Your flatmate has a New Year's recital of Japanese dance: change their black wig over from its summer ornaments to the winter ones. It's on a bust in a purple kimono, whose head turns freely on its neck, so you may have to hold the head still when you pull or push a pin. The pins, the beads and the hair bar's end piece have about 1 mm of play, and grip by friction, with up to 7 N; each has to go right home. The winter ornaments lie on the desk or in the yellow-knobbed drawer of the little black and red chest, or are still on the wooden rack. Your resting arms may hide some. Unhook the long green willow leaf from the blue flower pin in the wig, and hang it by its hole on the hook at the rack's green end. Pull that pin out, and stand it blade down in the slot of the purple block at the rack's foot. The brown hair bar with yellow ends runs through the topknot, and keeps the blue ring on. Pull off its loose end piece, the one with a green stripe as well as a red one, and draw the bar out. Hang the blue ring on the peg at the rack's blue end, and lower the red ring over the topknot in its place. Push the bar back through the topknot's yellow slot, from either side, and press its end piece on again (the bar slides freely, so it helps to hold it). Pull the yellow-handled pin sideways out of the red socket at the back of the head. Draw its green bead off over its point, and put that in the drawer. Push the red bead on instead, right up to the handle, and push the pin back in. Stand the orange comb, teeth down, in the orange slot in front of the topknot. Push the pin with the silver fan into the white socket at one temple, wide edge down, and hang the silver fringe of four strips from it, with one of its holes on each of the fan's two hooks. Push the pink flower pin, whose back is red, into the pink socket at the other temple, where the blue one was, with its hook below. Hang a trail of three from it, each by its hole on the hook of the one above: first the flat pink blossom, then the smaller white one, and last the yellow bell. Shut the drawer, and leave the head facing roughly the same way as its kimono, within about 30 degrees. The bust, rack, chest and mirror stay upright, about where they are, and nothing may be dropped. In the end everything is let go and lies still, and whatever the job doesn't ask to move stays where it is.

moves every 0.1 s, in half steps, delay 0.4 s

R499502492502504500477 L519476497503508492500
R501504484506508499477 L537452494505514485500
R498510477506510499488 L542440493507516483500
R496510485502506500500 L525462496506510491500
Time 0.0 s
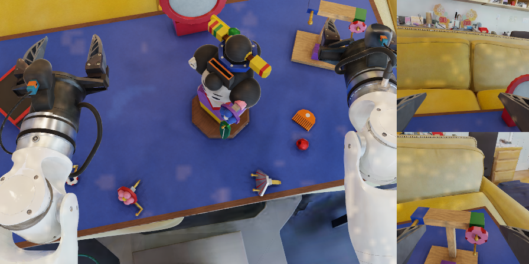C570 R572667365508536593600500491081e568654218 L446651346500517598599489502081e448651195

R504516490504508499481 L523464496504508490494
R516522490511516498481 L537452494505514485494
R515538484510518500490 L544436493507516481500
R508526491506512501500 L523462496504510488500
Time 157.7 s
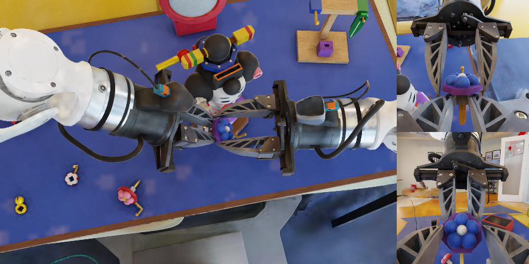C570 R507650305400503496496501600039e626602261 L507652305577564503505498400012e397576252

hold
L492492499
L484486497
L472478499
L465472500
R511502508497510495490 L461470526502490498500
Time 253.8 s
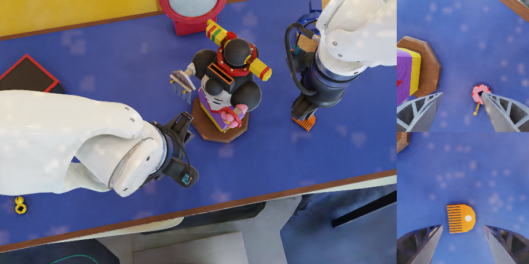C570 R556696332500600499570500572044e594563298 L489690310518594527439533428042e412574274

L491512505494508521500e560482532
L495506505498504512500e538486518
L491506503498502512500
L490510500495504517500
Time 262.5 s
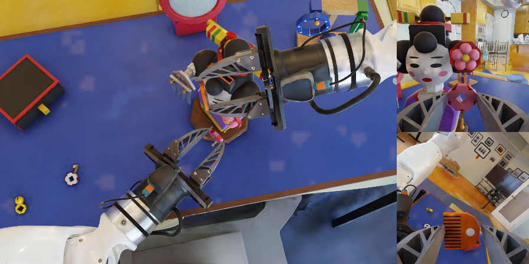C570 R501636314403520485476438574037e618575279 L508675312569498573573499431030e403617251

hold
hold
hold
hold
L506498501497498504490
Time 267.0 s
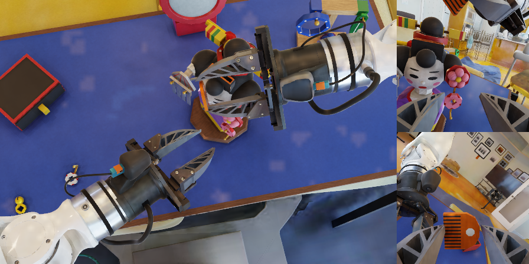C570 R501636314403520485476438574037e618575279 L502662305579513560561475425039e392596236

L478438496478520484500
L478448509478520484500
L482462521481522481506
L489470533484522477506
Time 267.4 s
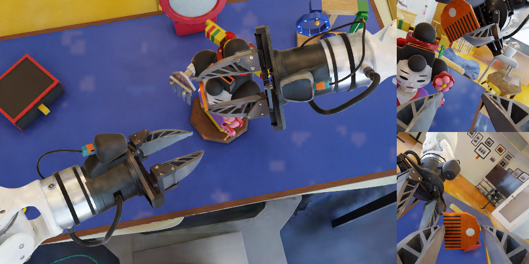C570 R501636314403520485476438574037e618575279 L498651300588517545547455424043e390590223

L491486539485518479506
L494494537489516482500
L497498532490514486500
L497500518495506493500
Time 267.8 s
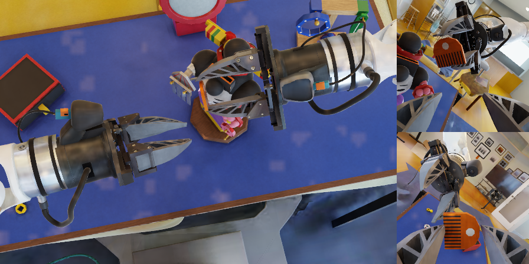C570 R501636314403520485476438574037e618575279 L495640302596508528527437427047e391589226

L498500514497504493500
L500496514495506491500
L499498518495506493500
L499498516495506493500
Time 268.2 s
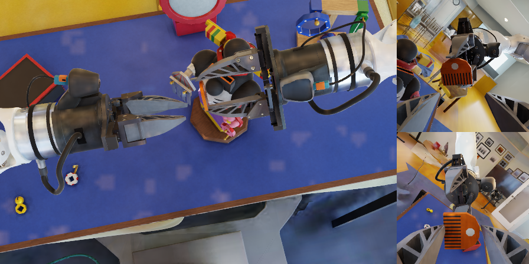C570 R501636314403520485476438574037e618575279 L494638308599498517511429430051e393589242

L500498514495506493500
L500498514495506493500
L500498512497506493500
L501500506
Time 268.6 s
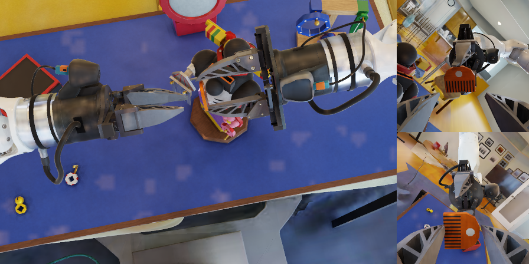C570 R501636314403520485476438574037e618575279 L494637311599493513504427432051e395591248

hold
hold
hold
L512498500498498500500
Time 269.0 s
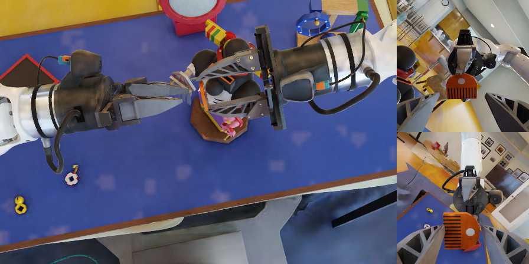C570 R501636314403520485476438574037e618575279 L494637313599488509497425434051e397592253

L524498502498496498500
L526496500
L520498499498498498500
L516496501
L516498501
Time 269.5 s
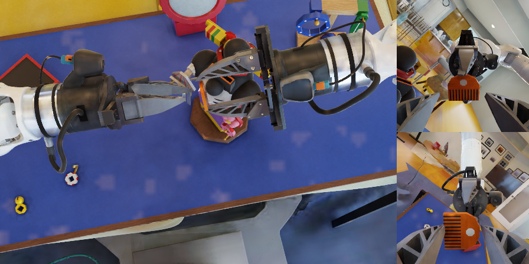C570 R501636314403520485476438574037e618575279 L496637314599488510498424434051e397593254

L516496501
L516498501
L514498500
L508498501500500500460
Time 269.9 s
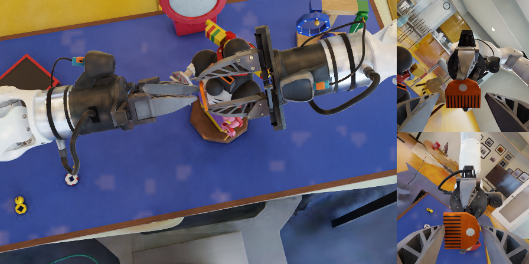C570 R501636314403520485476438574037e618575279 L499636314598487512498424435051e397593255

L502500500500500500460
L502500500500500500460
L502500500500500500460
L502500500500500500460
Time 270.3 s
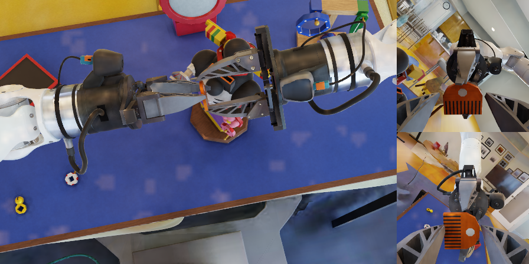C570 R501636314403520485476438574037e618575279 L502636314598487512498424435046e398593256

hold
hold
hold
hold
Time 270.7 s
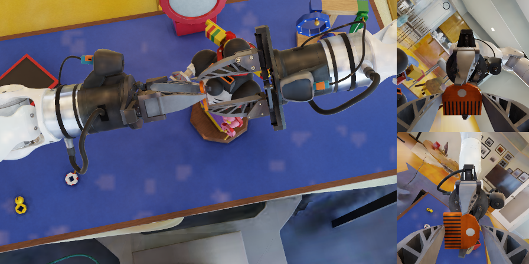C570 R501636314403520485476438574037e618575279 L502636314598487512498424435041e398593256

R500500500500500500514
R500500500500500500509
R500500500500500500507
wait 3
R512498502
R524496504
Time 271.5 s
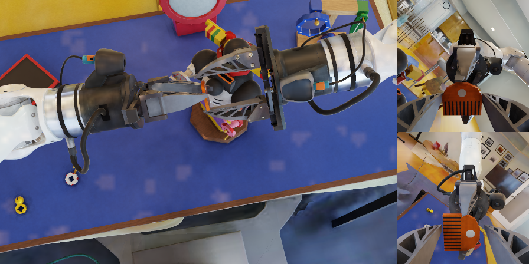C570 R501636314403520485476438574046e619575279 L503636314598487512498424435041e398593256

R541492511503502494500
R550490514504502490500
R541488519506504479500e531514446 L503506509511490510490
R535492522507508469500e529518446 L507510517519480517490
R527478519511506469500 L509506518523476520490
R528484517511504467500 L511508518523478520490
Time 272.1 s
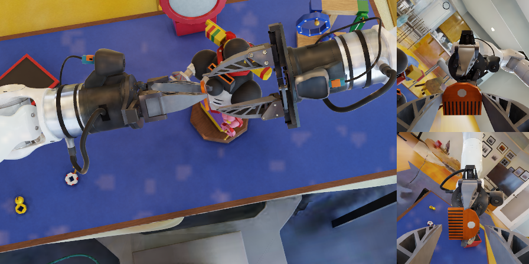C570 R507635315404522485474438574046e621576275 L503636314598487512497424435041e398593255

R528484517511504467500 L511508518523478518490
R528486517509506467500 L509508518523478520490
R528484517509506467500 L510508516521478520490
R530486517511504467500 L512506516523478518490
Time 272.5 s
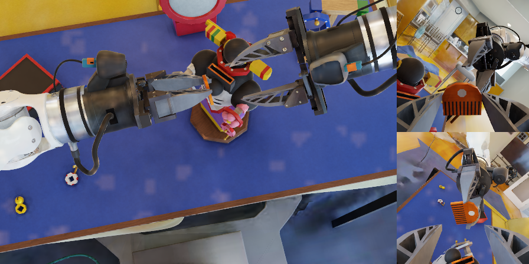C570 R515634319411544491464442573046e626577265 L504638319597497525517435426041e395591250

R529486519511504467500 L512508514523478520490
R529488519509506467500 L512508516523476520490
R530488517509504467500e489476514 L512506516521478518490
R526490514509504469500e489478514 L514508511518482515490
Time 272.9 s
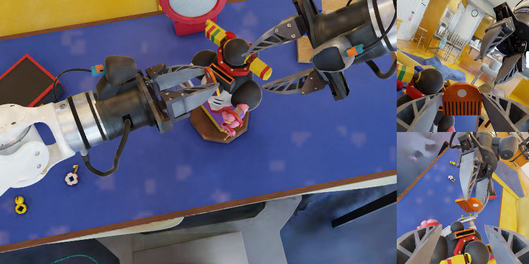C570 R522633322425566498453448571046e626575263 L505641323591505542539453421041e394590246

R515492509505502481500 L511506506513488510490
R506496503503500492500 L511506506512488512490
R504498503 L508508511514486514490
L511506506512488512490
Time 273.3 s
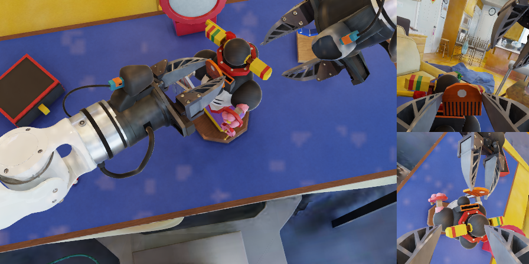C570 R528631326443582506444456570046e625570265 L506643328581510559559473424041e394590246

L509508508513488510490
L509508508514488511490
L509506510514488512490
L509504506509490510490e515506529
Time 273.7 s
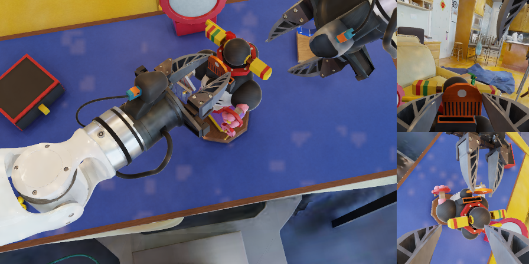C570 R530630327448585508442458570046e624568266 L508644330573510568568487428041e395591250

L508500501e509500518
L504500499
L502498500
hold
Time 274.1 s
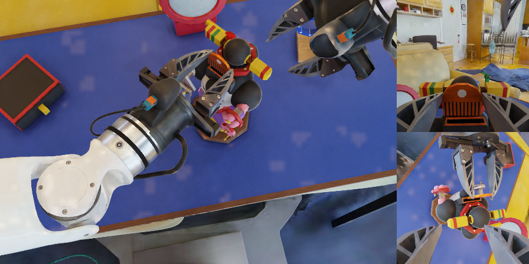C570 R530630327448585508442458570046e624568266 L508645333565509575576500435041e398594255

hold
L500506498503500496490
L500512498505500495490
L498516500
L500512500
L500512500
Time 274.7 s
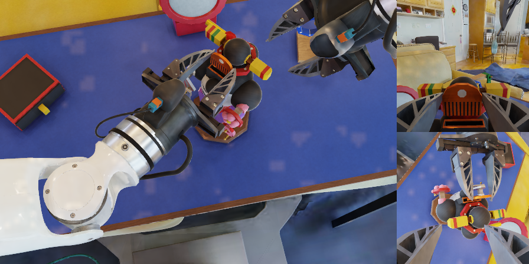C570 R530630327448585508442458570046e624568266 L509645332564508576576501435041e399594257

L500514500
L500514502
L500510500
L500508500
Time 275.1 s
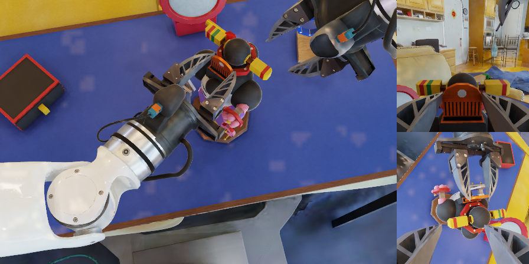C570 R530630327448585508442458570046e624568266 L509647332565506576576501435041e400596258

L500506500
L500508500
L498508498
L498508498
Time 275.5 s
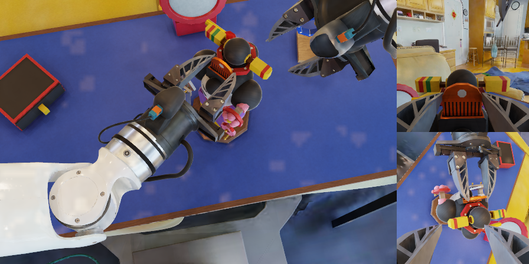C570 R530630327448585508442458570046e624568266 L509649332564505576576501435041e400597259

L498506500
L498506500
L498508500
L498508498
L498506498
L498506500
L498506500
L498500498
L498492498
L498486500
L500480500
L500486500
L500492502
L500494502
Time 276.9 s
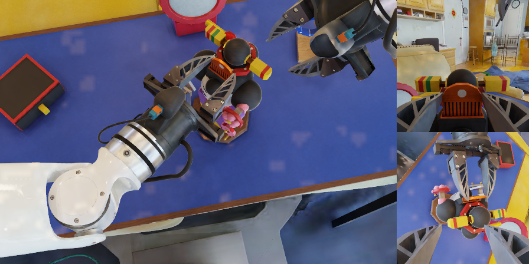C570 R530630327448585508442458570046e624568266 L509648332564507576576501435041e400597258

L500494502
L498496502
L498496502
hold
